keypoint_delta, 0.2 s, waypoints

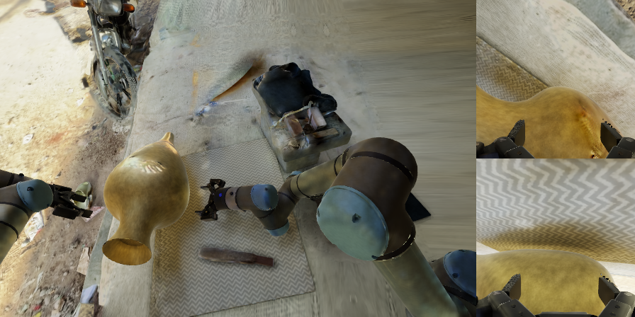R -260 816 427, -82 50 27, -21 17 -96, 88. L -590 680 358, 45 88 12, -65 24 72, 87. Camera 925, -11 80 59, 99 14 0

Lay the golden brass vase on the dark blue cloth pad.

R499499500500502495502499504 L448614550599445522529459478
